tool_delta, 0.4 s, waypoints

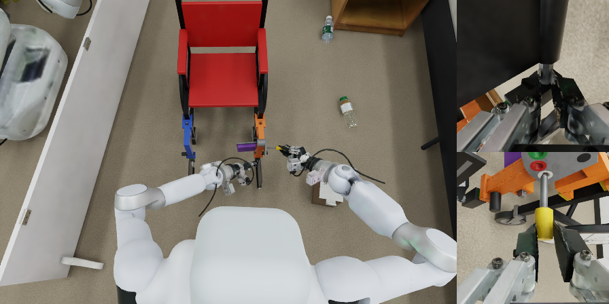R 218 1177 454, -62 51 60, -2 -77 63, 16. L 135 1356 450, 71 57 41, -63 78 0, 12. Camera 1440, 0 94 35, 100 0 0

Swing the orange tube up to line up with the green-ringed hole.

R511495486500501499484 L530493483495512486488
